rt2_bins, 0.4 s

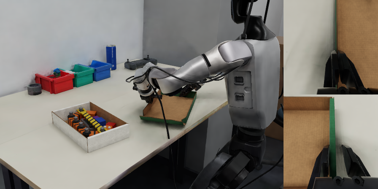R 316 -124 14, 65 24 -72, 36 -93 2, 25. L 344 78 31, 21 -60 -77, -93 -36 2, 2. Camera -319 966 478, 58 -73 -35, -78 -62 0

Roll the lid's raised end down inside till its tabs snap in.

0 128 127 139 128 126 137 173 128 128 128 128 128 128 255
